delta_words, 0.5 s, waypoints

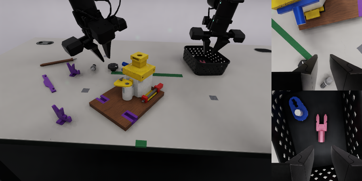R 308 229 579, 1 99 13, 99 1 -12, 28. L -96 195 441, 23 97 13, -75 26 -60, 21. Camera 301, 1 60 80, 100 -2 0

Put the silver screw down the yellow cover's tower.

R right 0 close 1 L left 78 down 24 away 23 tipaway 31 cw 12 tipleft 5 close 1
